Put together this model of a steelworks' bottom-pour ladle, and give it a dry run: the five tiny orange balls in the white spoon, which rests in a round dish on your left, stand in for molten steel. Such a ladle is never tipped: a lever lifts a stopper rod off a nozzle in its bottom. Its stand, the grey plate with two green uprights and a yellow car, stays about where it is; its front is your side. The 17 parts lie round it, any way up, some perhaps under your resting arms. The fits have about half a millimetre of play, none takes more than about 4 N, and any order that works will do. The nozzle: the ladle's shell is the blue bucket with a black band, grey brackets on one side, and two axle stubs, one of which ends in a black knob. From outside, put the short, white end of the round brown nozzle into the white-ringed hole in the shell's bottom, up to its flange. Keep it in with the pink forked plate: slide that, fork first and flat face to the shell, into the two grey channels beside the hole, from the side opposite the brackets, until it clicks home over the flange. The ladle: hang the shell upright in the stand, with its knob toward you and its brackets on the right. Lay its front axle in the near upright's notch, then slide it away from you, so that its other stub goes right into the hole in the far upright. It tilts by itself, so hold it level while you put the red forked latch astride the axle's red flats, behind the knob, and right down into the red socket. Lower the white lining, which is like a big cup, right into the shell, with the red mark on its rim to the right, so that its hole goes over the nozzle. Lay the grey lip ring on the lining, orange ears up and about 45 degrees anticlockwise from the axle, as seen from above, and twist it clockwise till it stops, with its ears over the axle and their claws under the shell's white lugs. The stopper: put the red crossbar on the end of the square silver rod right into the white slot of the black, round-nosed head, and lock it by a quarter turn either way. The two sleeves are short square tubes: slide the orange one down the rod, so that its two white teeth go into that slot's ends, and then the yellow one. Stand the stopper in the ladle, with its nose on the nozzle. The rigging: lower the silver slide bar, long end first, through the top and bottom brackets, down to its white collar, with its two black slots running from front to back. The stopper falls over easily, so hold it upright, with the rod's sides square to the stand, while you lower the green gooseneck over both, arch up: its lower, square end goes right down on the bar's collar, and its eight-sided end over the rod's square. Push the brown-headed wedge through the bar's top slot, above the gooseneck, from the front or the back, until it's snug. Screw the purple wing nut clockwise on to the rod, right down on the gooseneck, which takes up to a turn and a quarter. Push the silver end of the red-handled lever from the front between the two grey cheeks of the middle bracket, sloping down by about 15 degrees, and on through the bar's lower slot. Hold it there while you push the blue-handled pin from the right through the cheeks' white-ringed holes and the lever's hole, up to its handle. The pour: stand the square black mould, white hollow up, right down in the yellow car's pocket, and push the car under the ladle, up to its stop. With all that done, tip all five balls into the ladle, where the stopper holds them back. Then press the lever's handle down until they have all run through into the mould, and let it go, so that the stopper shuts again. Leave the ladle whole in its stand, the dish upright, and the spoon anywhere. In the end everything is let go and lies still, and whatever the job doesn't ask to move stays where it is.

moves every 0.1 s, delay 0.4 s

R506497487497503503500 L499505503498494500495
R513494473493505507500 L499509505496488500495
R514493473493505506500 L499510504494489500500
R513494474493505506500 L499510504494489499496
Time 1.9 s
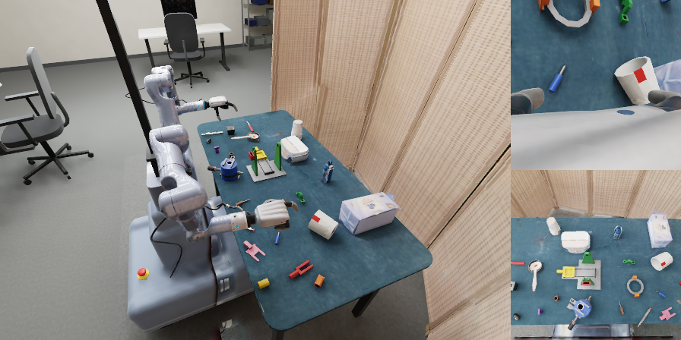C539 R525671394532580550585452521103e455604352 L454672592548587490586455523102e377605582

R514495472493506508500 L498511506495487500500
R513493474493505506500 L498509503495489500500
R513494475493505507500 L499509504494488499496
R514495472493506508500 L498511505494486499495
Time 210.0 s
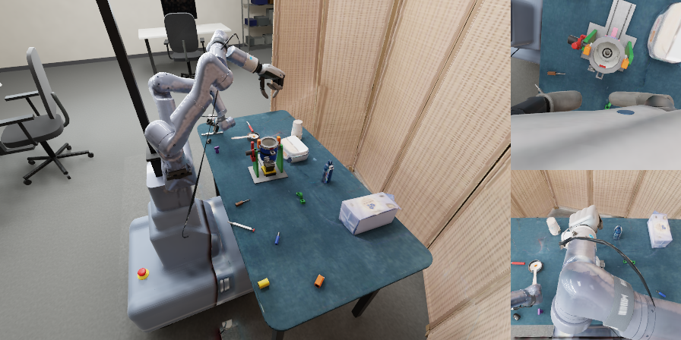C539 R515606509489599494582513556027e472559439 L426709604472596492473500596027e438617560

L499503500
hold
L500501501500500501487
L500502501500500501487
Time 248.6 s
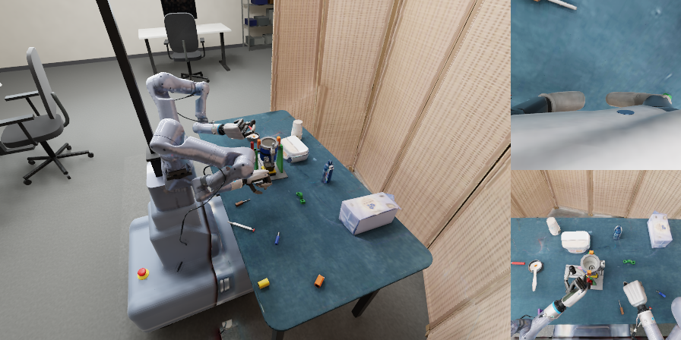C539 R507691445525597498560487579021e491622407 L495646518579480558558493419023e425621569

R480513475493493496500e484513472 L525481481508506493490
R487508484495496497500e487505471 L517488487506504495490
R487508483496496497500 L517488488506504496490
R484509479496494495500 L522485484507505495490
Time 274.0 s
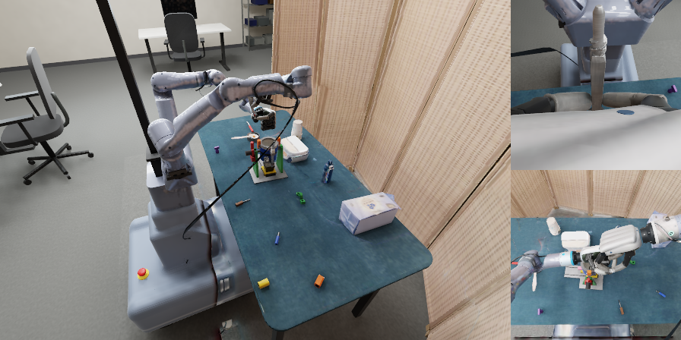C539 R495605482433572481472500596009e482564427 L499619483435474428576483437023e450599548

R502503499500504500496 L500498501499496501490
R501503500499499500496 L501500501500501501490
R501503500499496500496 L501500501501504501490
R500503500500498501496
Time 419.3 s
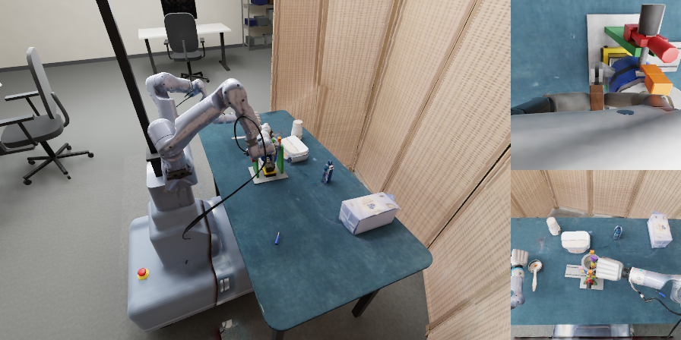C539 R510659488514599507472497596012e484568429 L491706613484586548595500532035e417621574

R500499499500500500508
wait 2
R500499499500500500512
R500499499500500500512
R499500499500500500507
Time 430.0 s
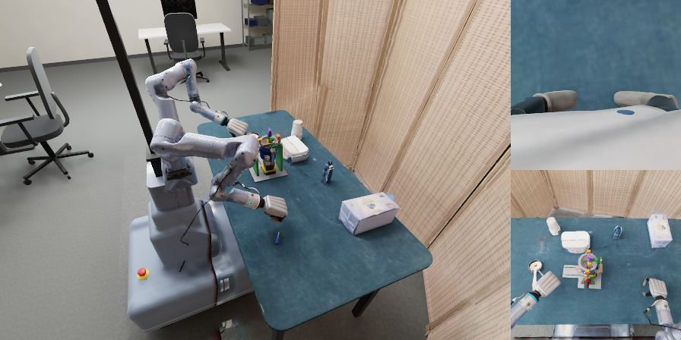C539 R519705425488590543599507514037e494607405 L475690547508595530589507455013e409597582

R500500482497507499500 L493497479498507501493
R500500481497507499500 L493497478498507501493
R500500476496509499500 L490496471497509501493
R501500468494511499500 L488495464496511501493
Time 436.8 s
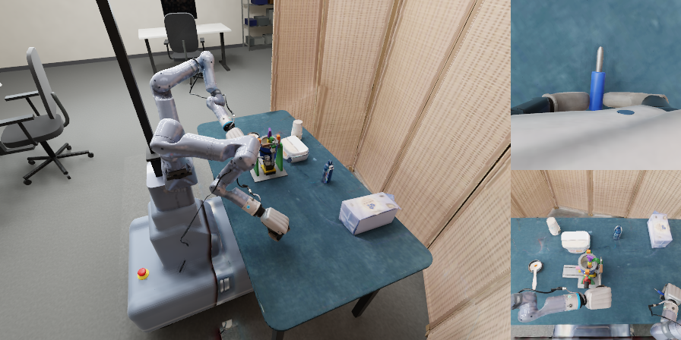C539 R521704403496597525598509480012e494605402 L481670482523597509532501405013e437584565

R505487536502494510493e495467507
R505487535502494509493e494472506
R505487535502494509493
R505487536501493510493
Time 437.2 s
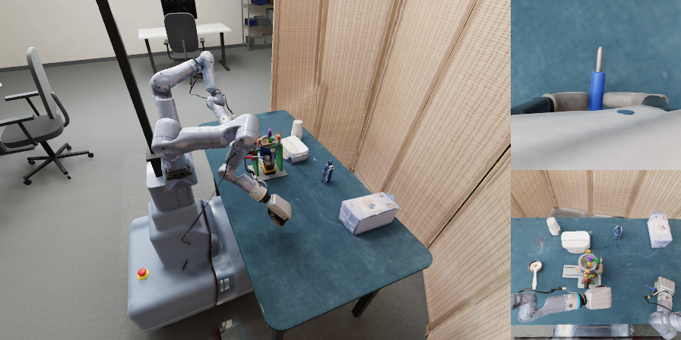C539 R522700416480595523597523491012e494591408 L481670482523597509532501405013e437584565

R505487537502494509493
R504487537502494509493
R504487537502494510493
R505487536502495510493
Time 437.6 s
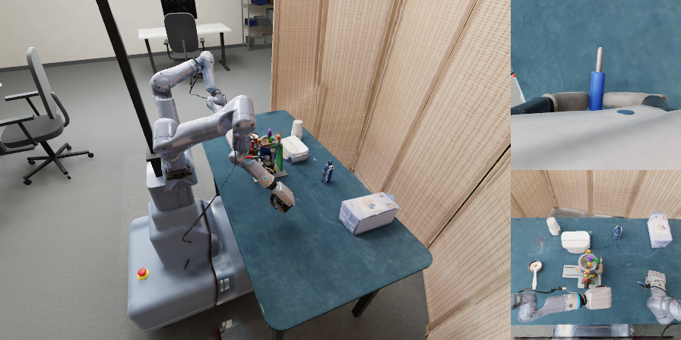C539 R523695429463591519593537501012e492579412 L481670482523597509532501405013e437584565

R504487536502495510493
R503488538503496510493
R502489538503497510494
R501489537503497510494
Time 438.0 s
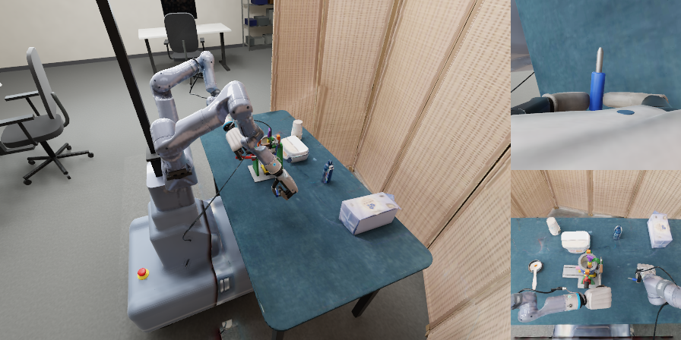C539 R524691444448584513585551512012e489573419 L481670482523597509532501405013e437584565

R500491532502498509494
R499493526501499508494
R499494521501499506494
R499496513501499504494
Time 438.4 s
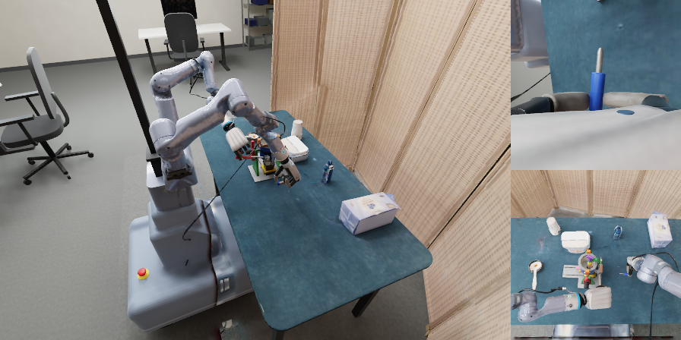C539 R525686458436576507576562521012e488574424 L481670482523597509532501405013e437584565

R498497510
R496498510
R496498510
R497498509
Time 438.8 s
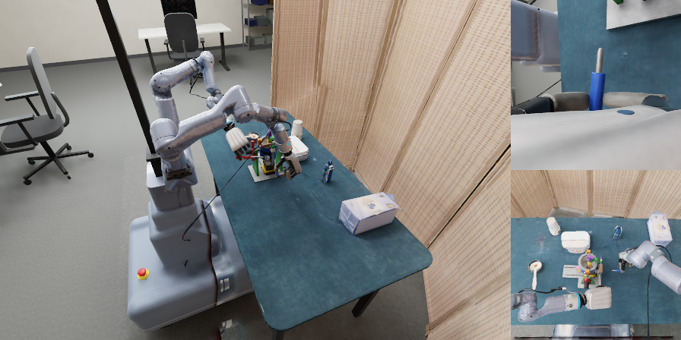C539 R525683467429570505569568525012e490580426 L481670482523597509532501405013e437584565

R497498508500500501494
R497498508
R497499508
R497499506
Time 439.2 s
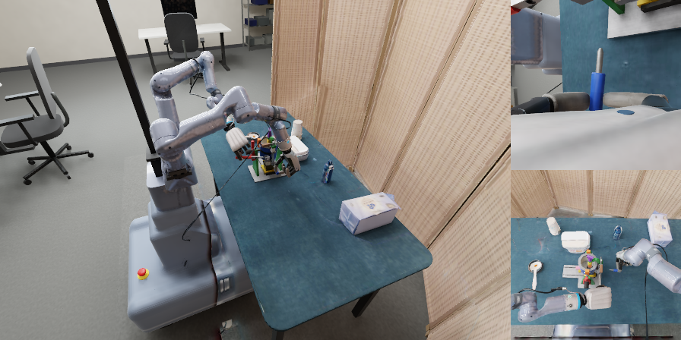C539 R524683471428569505568569525012e490582429 L481670482523597509532501405013e437584565

R498498503
R499498501
hold
hold
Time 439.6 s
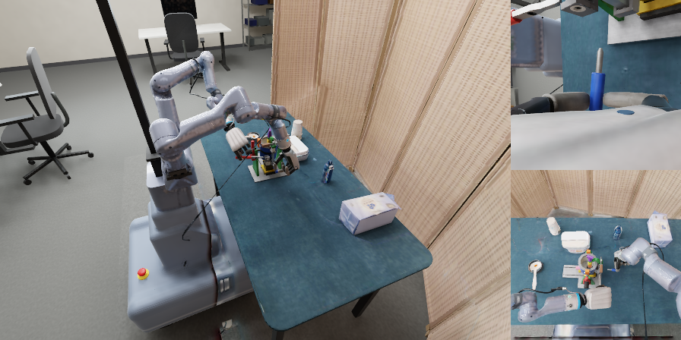C539 R524683474428569505568569525012e490582431 L481670482523597509532501405013e437584565

hold
hold
hold
hold
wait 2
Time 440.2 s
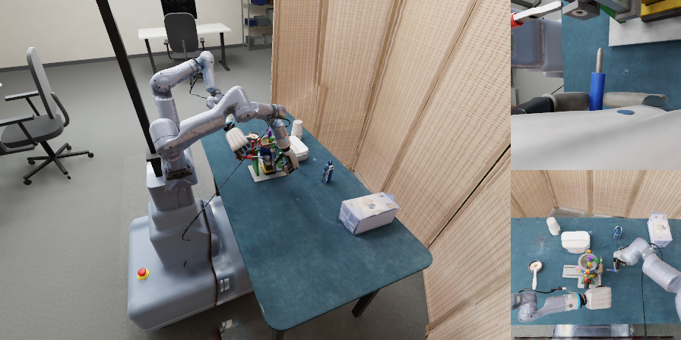C539 R523683474427569505567569525012e490582431 L481670482523597509532501405013e437584565

L500500500500502499493
L499501501499504498493
L499501501499505498493
L500501501500504498493
L501500501500503498493
L501500500
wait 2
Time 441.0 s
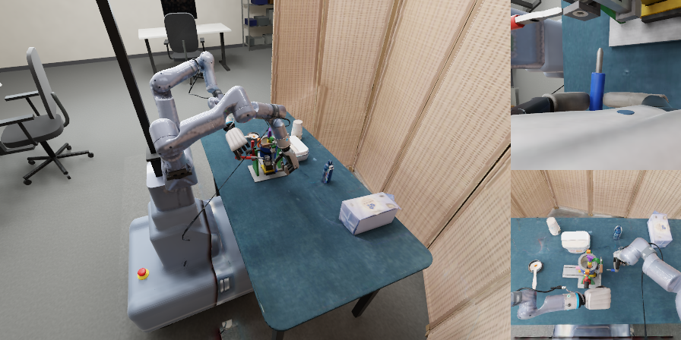C539 R523683474427569505567569525012e490582431 L481671483525597507528499404013e436585566

L501500500
hold
L502500500
L502500500
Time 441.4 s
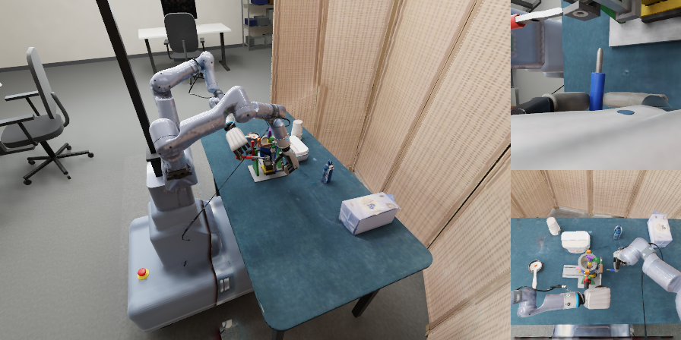C539 R523682474427569505567569525012e490582431 L481671483526596506526499404013e437585565

L502500500
L502501500
L503501501
L503500501
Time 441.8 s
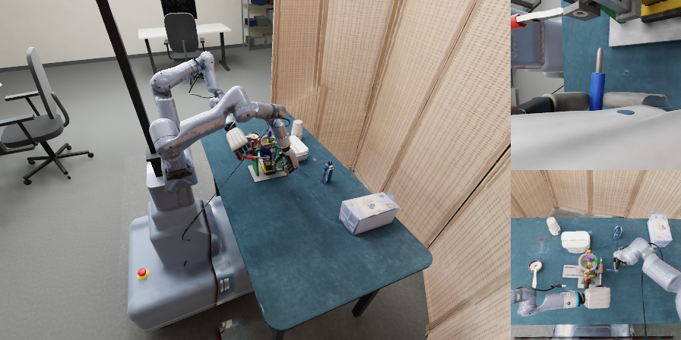C539 R523682474427569505567569525012e490582431 L482671483526596506526499403013e437585565

L506501502
L500500500
L500500500500500500493
hold
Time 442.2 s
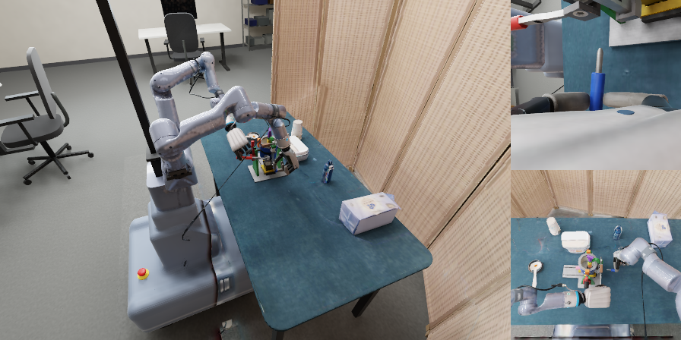C539 R523682474427569505567569525012e490582431 L482671483525597506526499403013e437585565

hold
hold
hold
L498499499
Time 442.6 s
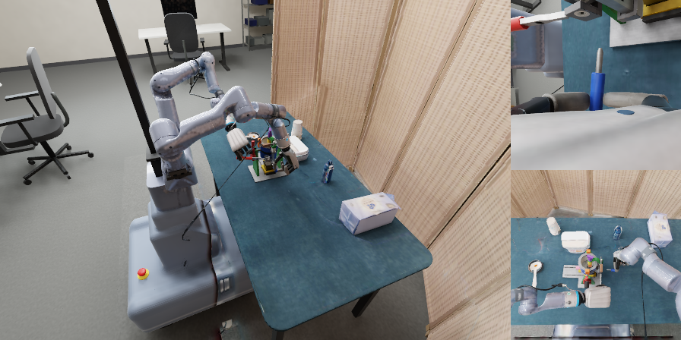C539 R523682474427569505567569525012e490582431 L482672483525597505526499403013e437585565

L497498499500499500493
L497498500500497500493
L498498501500496500493
L499499501
L500500500
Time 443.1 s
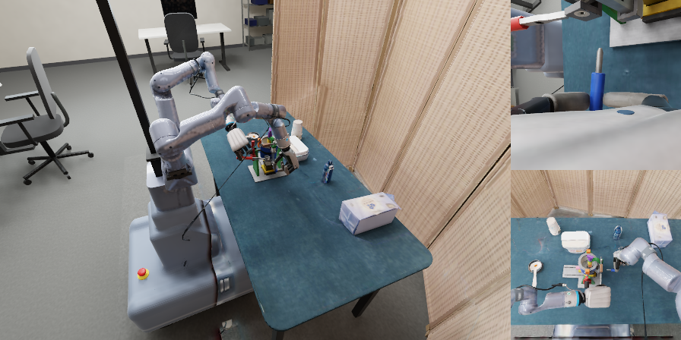C539 R523682474427569505567569525012e490582431 L482671483526596505526499403013e437585565

L501501501
L502501501
L502501501
L502501501
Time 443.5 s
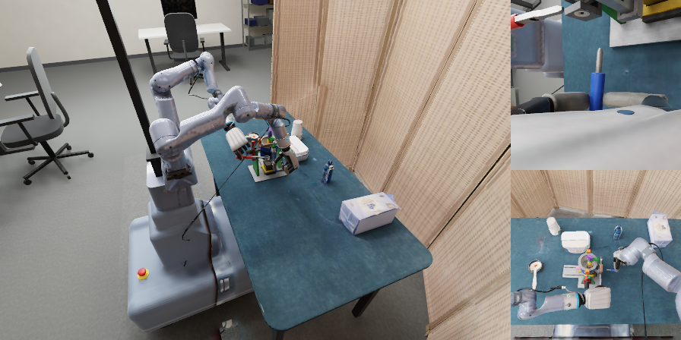C539 R523682474427569505567569525012e490582431 L482671483526596506529499404013e436586566

L502501501
L502501500
L502501500
L502501500
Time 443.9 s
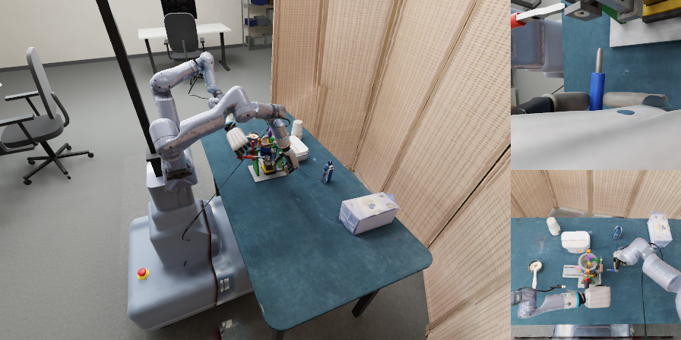C539 R523682474427569505567569525012e490582431 L482671483526596506529499404013e436586566

L504502501
L506502502
L504501501
L504501501
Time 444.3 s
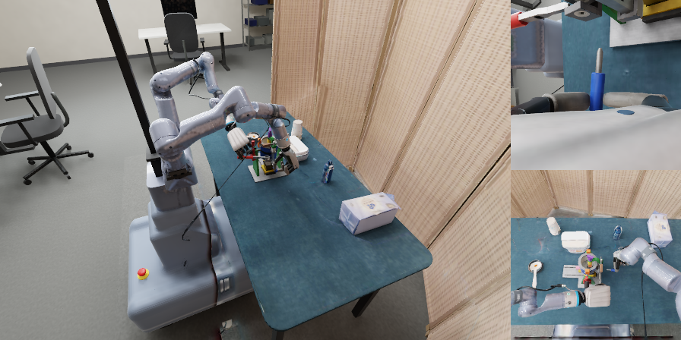C539 R523682474427569505567569525012e490582431 L483671483526596507529499404013e437586566

L505502501
L507502502
L507502502
L504501501
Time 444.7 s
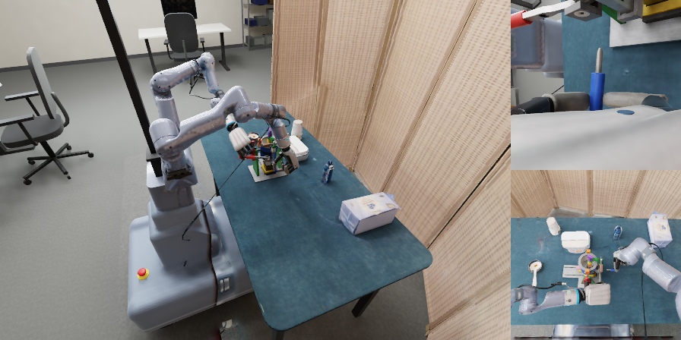C539 R523682474427569505567569525012e490582431 L485672484526596507529499404013e437586565

L504501501
L505502501
L504502501
L504501501
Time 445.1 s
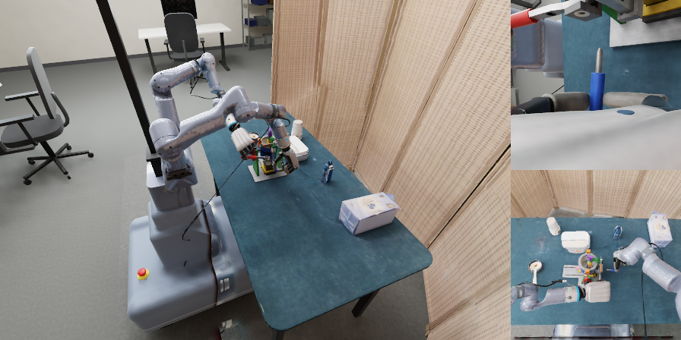C539 R523682474427569505567569525012e490582431 L488672485526596507529499404013e438586564

L505501501
L507502502
L506503502
L504502501
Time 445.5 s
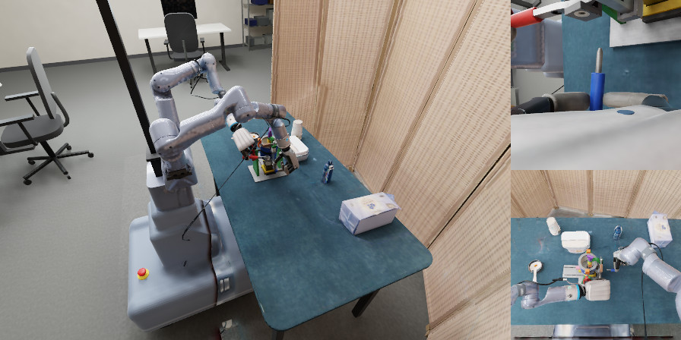C539 R523682474427569505567569525012e490582431 L489673486525596506529499404013e439586563

L504501501
L506501502
L507502502
L508502502
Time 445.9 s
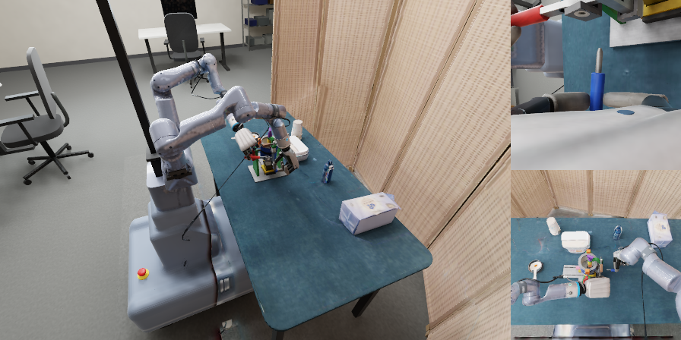C539 R523682474427569505567569525012e490582431 L491674486526596507529499404013e440586562

L505501501500501500493
L503500501
L503500500
L503501500
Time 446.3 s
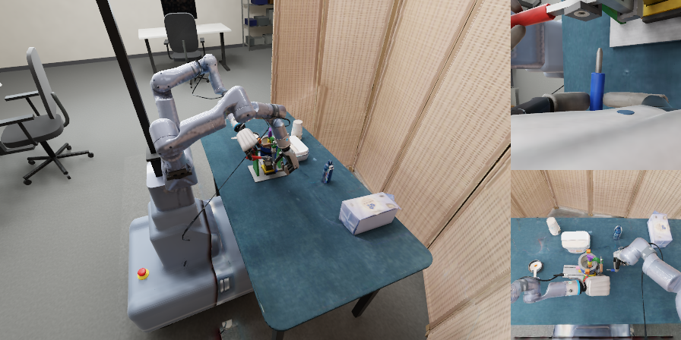C539 R523682474427569505567569525012e490582431 L494674487525597507529499404013e441586562

L503501500
hold
hold
hold
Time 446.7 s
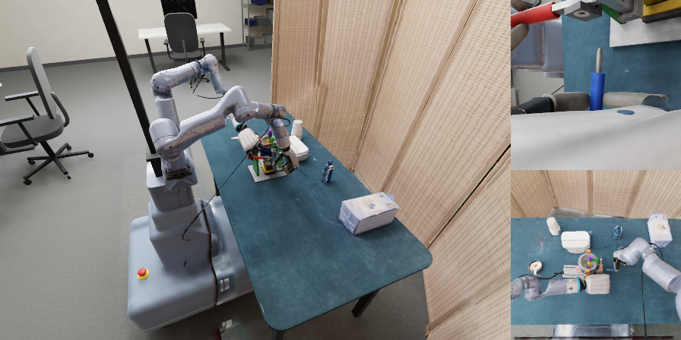C539 R523682474427569505567569525012e490582431 L495675488525597507529499404013e441586561

hold
hold
hold
R497498502501499501494
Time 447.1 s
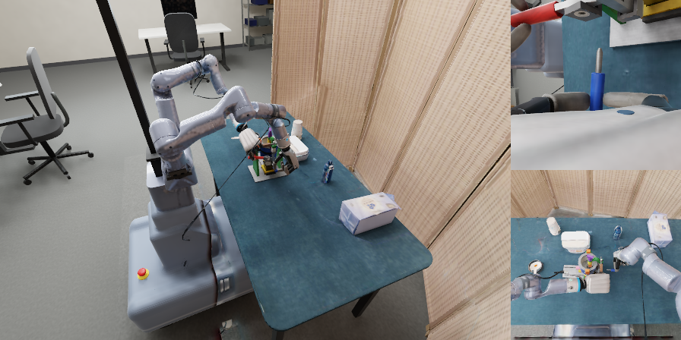C539 R523682474427569505567569525012e490582431 L496675488525596507529499404013e442587560

R494495503502499501494 L499499500
R492495503503499501494
R495497502
R497498503
R496499505501500501494
R495498506
R495498506502500500494
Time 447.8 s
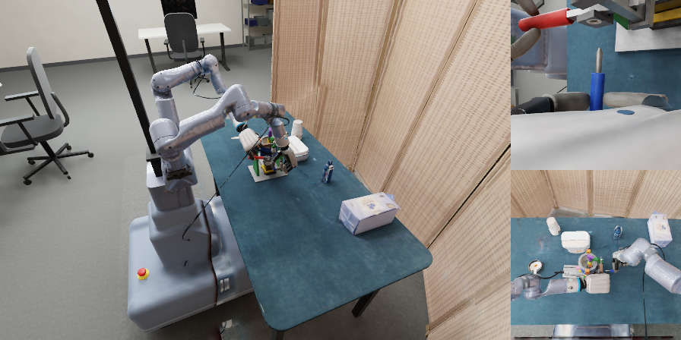C539 R521681475426568506566570528012e490581429 L496675488525596506529499404013e442587560

R497499504
hold
hold
hold
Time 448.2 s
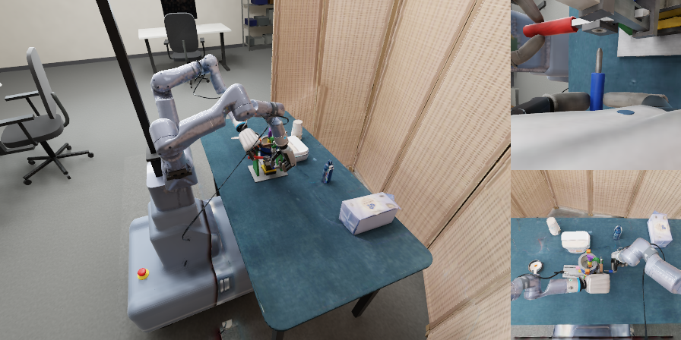C539 R520680477426567507566570529012e489580429 L495675488525597506528499404013e442587560

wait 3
R499500501500499500494
R499500503500498500494
R499500504
R498500504
R498500503
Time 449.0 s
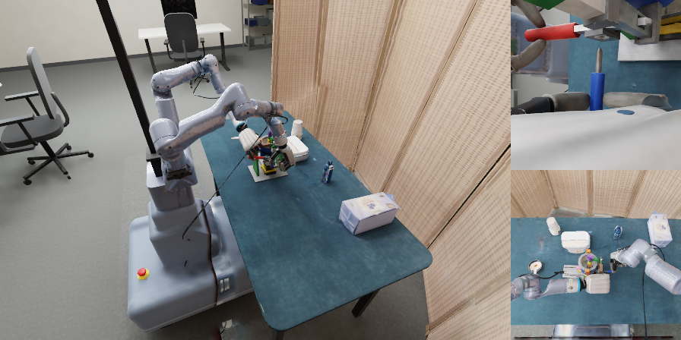C539 R519680478426567508566569530012e489579429 L495675488525596506528499404013e442587560

R498500503
R498501503
R498501503
R498500503
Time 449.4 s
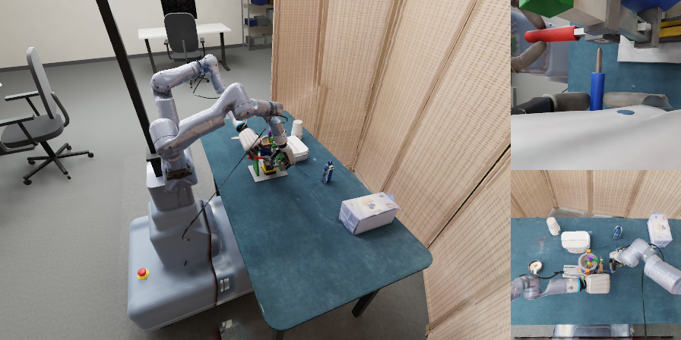C539 R519680479426567507566569531012e489580430 L495675488525596506528499404013e442587560

R498500503
R498500503
R498501503
R498500503
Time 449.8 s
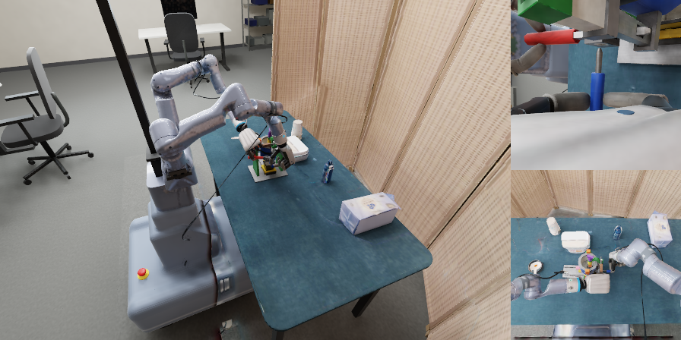C539 R519680479426567506566569531012e489580430 L495675488525596506528499404013e442587560

R497500503
R498500503
R498501503
R497501503
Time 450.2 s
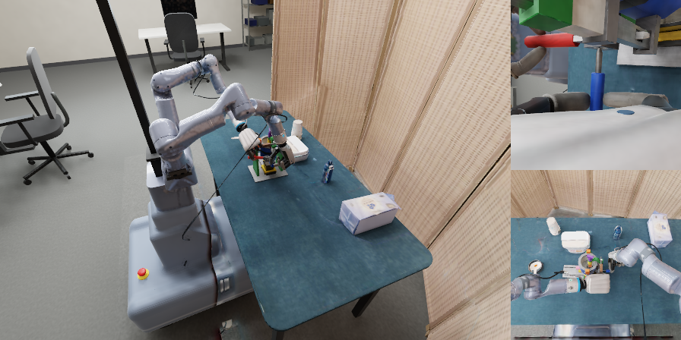C539 R519680480426567506566569531012e489580431 L495675488525596506528499404013e442587560

R497500504
R497500505
R497501506
R500500500
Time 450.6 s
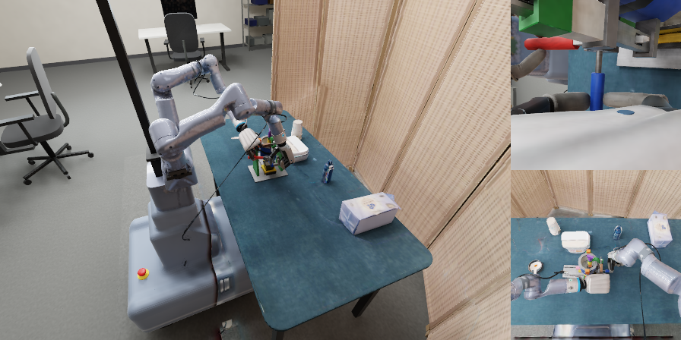C539 R518680481426567507566569531012e489580432 L495675488525596506528499404013e442587560

R500500500
hold
hold
R499500502
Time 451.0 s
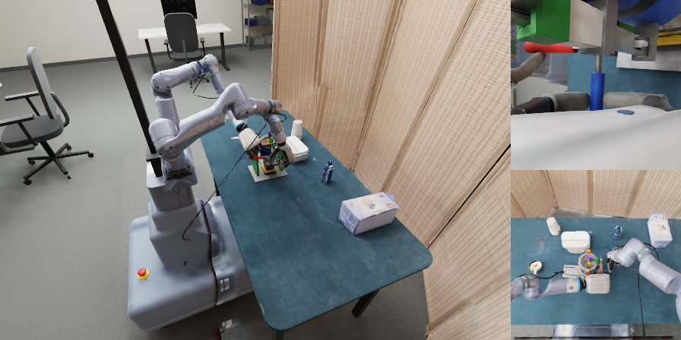C539 R518680482426567506566569531012e489581432 L495675488525596506528499404013e442587560

R498500502
R498500503
R498500503
R499500503
R499500502
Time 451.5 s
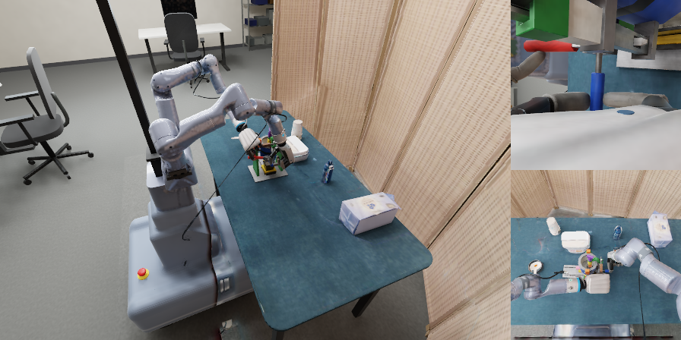C539 R518680481426567507566569531012e489581432 L495675488525596506528499404013e442587560

R499500502
R499500503
R499500504
R498500505
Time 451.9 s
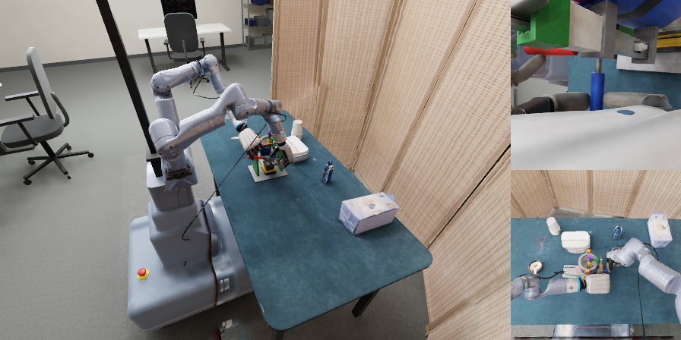C539 R518680482426567507565569531012e489581433 L495675488525596506528499404013e442587560

R498499506
R498499506
R498499506
R498499505
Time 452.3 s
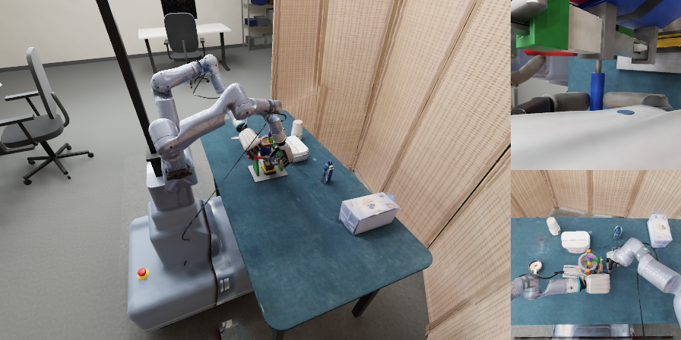C539 R518680483426567506565569530012e488581433 L495675488525596506528499404013e442587560

R498499505
R498500505
R498500505
R498500505
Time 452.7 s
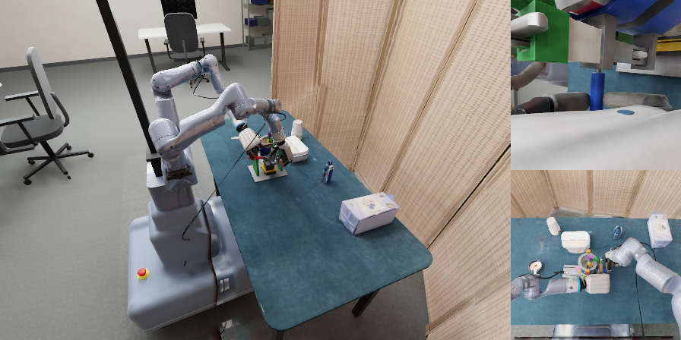C539 R517680484426567506565569531012e488581434 L495675488526596506528499404013e442587560

R499500505
R499500504
R499500503
hold
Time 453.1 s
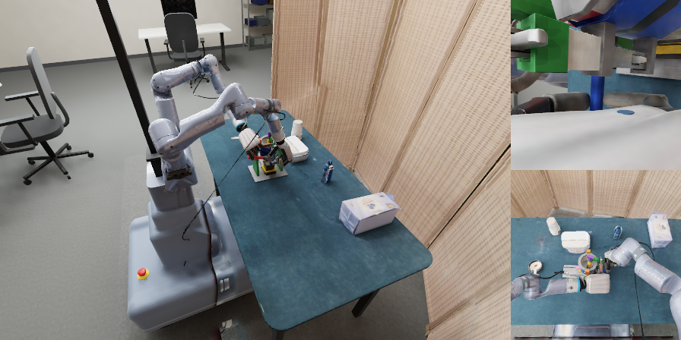C539 R517680485426567506566569531012e488582435 L495675488526596506528499404013e442587560

hold
hold
hold
R499500502
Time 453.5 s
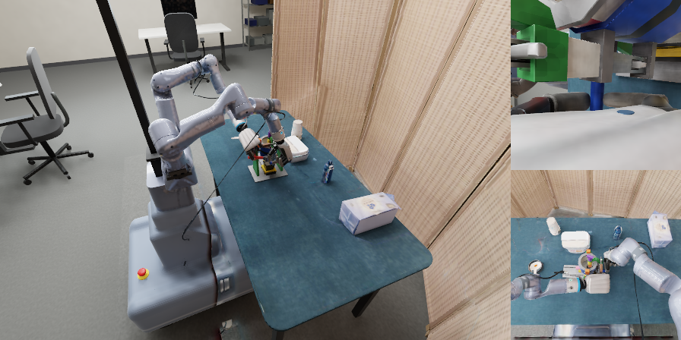C539 R517680486426567506565569531012e488582435 L495675488526596506528499404013e442587560

R499500502
R499500503
R499500503
R500500500
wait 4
R500499500500500500514 L500500500500500501514
R500499499500500500508 L501500501500500501508
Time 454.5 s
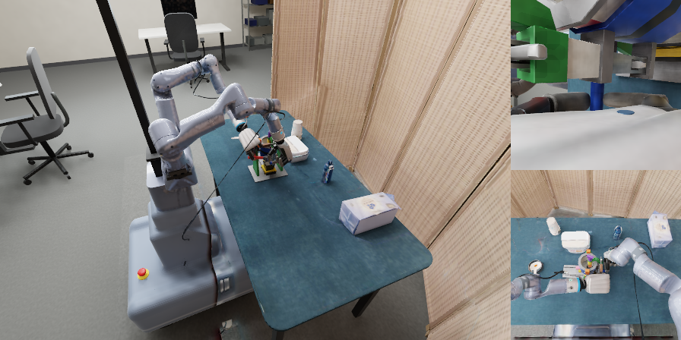C539 R517680486426567506565569531012e488582435 L495675488526596506528499404013e442586560

hold
hold
R500500499499500500511 L501501500500499500512
R500500499499500500511 L501501500500499500512
R500500499499500500506 L500501501500499501505
